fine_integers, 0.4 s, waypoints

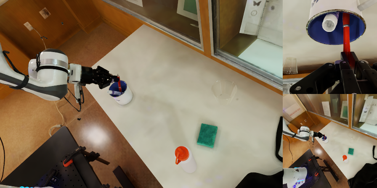R 531 213 131, 64 -31 -70, 44 90 0, 12. Camera 411 -416 730, 18 60 -78, 69 -64 -34
53144,21340,13056,5377,22988,-2234,1168

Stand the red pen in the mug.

53562,21624,11694,5344,23046,-2173,42
